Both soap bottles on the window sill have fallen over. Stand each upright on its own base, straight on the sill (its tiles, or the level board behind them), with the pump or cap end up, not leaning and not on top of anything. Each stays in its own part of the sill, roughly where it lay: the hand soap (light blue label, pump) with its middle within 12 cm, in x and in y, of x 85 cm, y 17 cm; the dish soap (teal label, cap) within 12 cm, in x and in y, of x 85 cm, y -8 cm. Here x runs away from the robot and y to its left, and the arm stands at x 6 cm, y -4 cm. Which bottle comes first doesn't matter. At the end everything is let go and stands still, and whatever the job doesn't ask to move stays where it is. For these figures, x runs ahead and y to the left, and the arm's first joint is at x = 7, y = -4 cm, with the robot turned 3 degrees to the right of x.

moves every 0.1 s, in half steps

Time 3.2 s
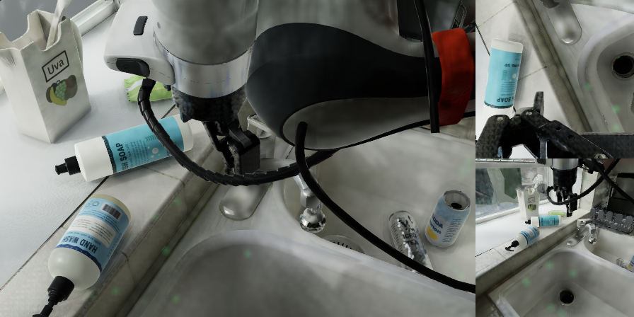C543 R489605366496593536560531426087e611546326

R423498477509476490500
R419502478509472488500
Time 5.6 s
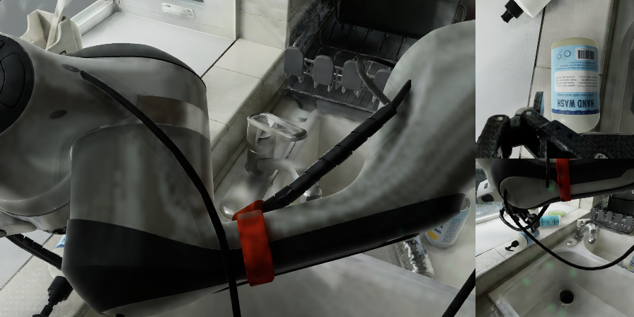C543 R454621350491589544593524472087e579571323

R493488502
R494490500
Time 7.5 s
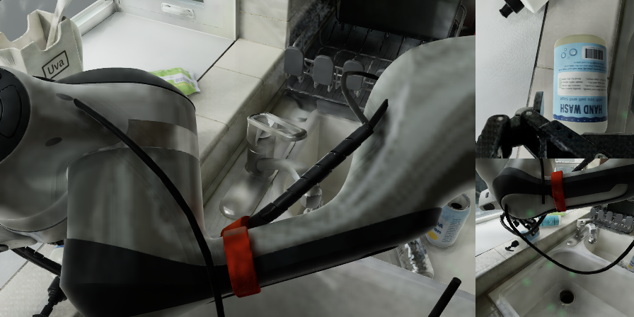C543 R452628352491589545594522474087e577575324

R490574530
R489564524498504506500
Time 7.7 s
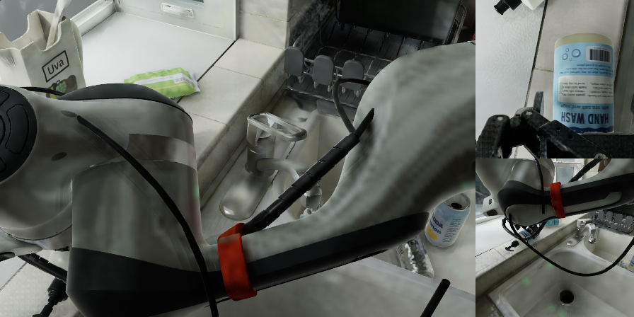C543 R451633354492589545594522474087e576575325

R492554521498504506500
R493540517500504506500
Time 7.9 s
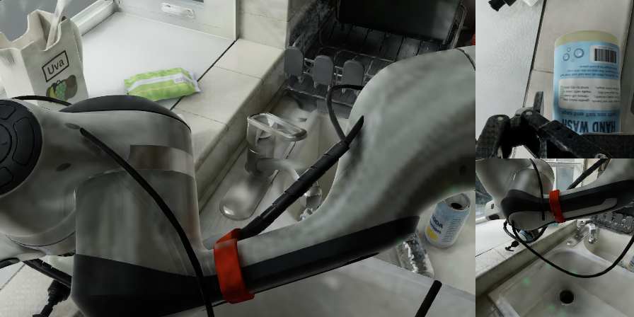C543 R451636355492589545594522475087e576576325

R494528513500504506500
R497518510500506506460
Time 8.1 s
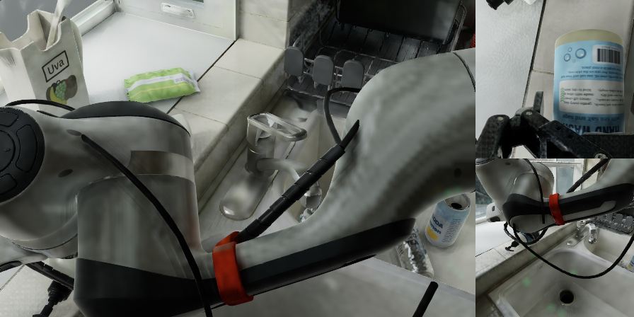C543 R450638355492589545594522475087e576577326

R498514508500506506460
R498512508500504506460
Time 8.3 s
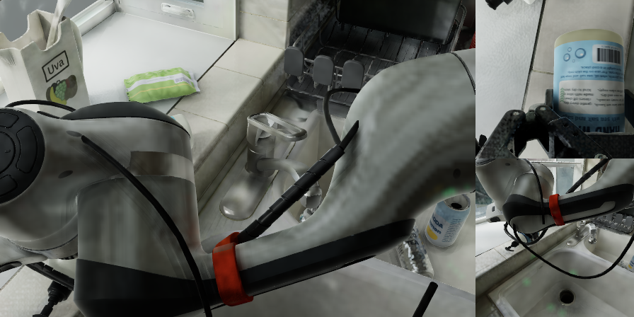C543 R450638355492589545594522474067e576577326

R498512508500504506460
R498512508499504504460
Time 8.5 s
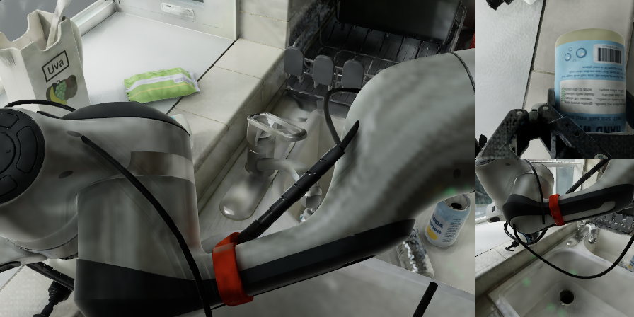C543 R450638355491589545594522474065e576577326

R498512506499504504460
R500512506499504504460
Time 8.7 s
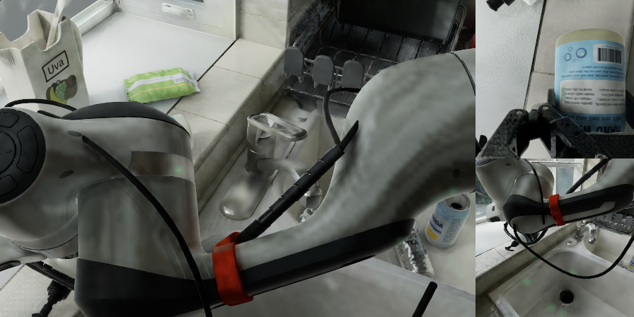C543 R450638356491589545594523474065e576577326

R501512504
R503512503
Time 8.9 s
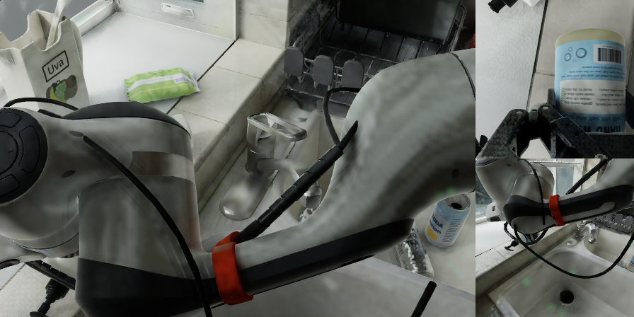C543 R449638356490588546593524473065e576577326

R506512502
R506512502
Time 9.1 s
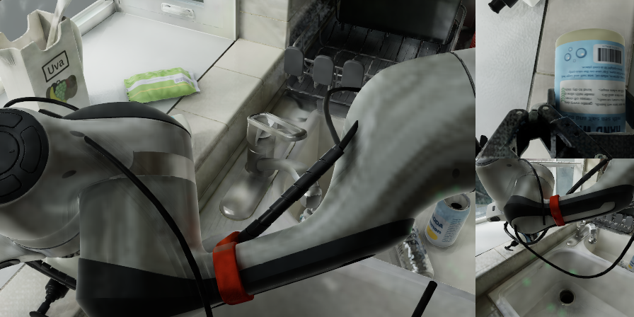C543 R449638356490588546593525473065e576576326

R506492500
R506472500
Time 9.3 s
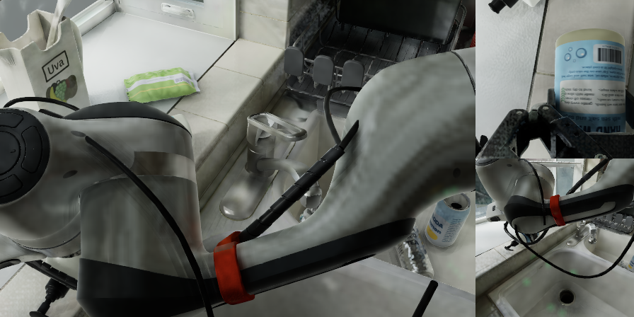C543 R449638356490588546593525473065e576576326

R507450498491504504490
R505426497485506508490
R502414492473510517490
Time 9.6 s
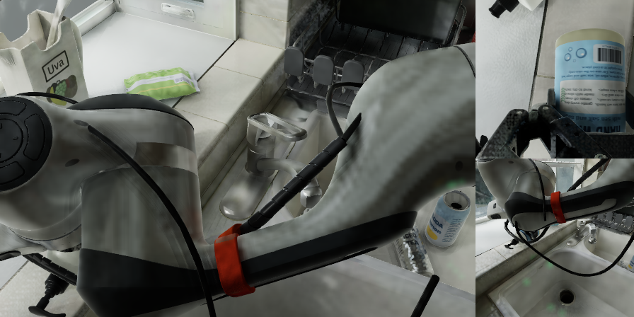C543 R450635357489589543592526470065e577575327

R499406487462512525490
R494412482457514530490
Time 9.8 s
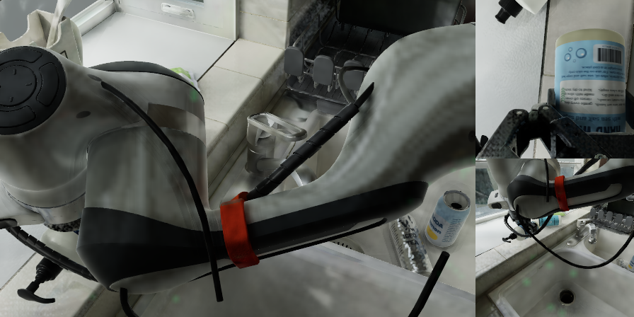C543 R449630357485592536589529465065e579573329

R496424478454516531490
R495436472455516529490
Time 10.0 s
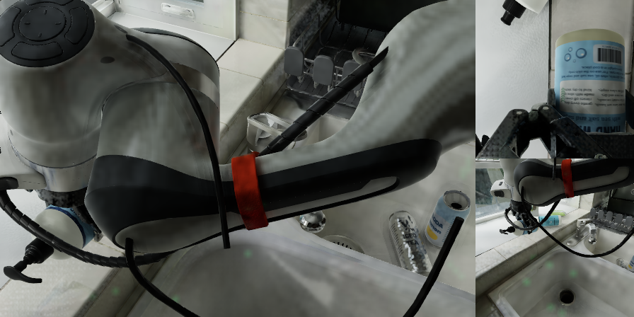C543 R447626356478594526585532457065e581570331

R494444467455516529490
R493448463455514529490
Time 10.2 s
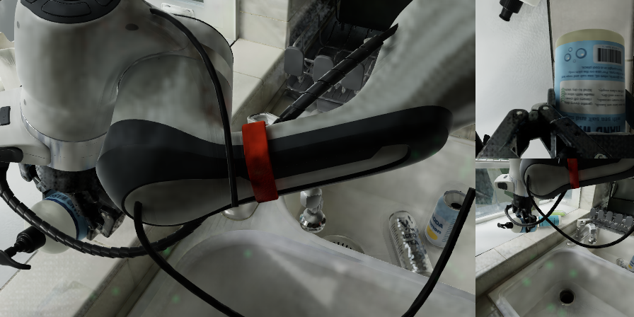C543 R446624355472595517580533450065e584567334

R491450462455514529490
R491452462457514530490
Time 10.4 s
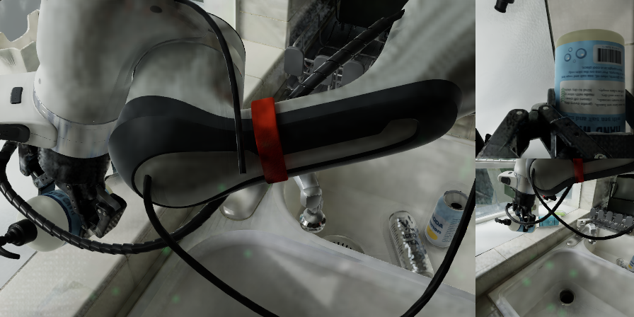C543 R445623353465594507576532443065e586565336

R491452464456516532490
R491452462456516532490
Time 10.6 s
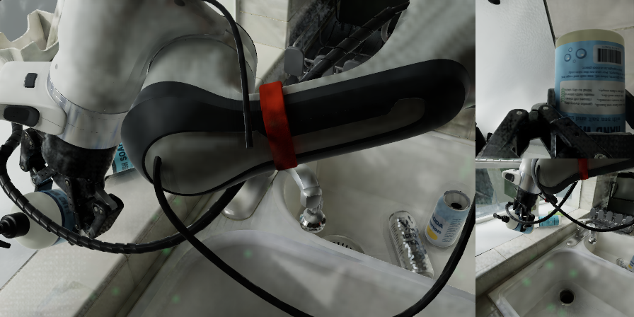C543 R443622352458591499570532436065e589563337

R491452462456516532490
R491454462457514530490
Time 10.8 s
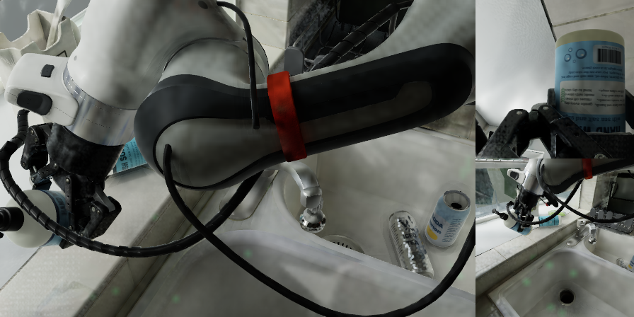C543 R442621350452588493566530431065e591562339

R489454464457514530490
R488458466457514530490
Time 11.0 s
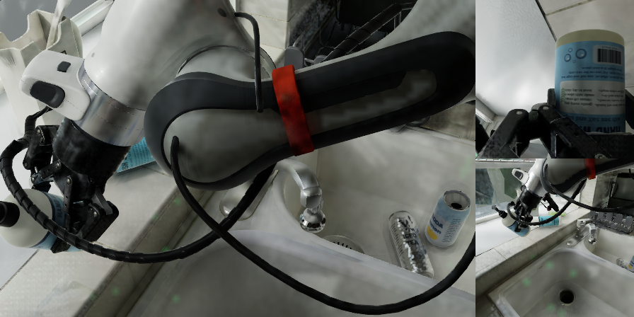C543 R440620348444581484559525423065e593560340

R488458468458512532490
R487462472460512533490
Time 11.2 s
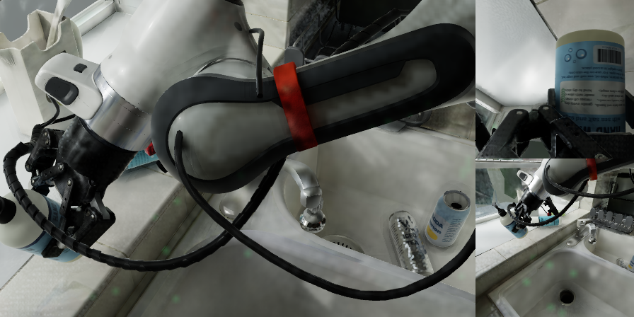C543 R439620346437575478553520418064e595560342

R488464474460512533490
R488470476462512533490
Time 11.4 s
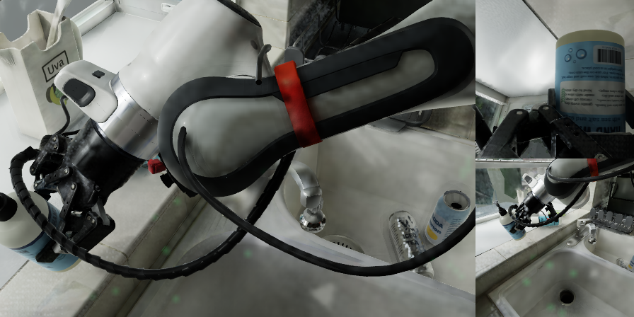C543 R438620344431567474548515413064e596559344

R487472478464510534490
R486472484472506526490
